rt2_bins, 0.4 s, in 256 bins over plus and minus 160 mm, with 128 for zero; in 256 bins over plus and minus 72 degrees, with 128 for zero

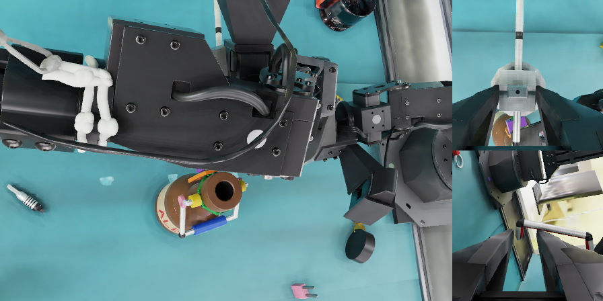R 0 0 222, -14 97 -18, 25 21 94, 17. L 51 17 276, 49 -23 -84, -3 -97 25, 28. Camera -114 199 696, 19 -38 -90, -9 -92 37

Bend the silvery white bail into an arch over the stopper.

0 128 128 128 128 128 128 187 129 128 128 128 127 128 255
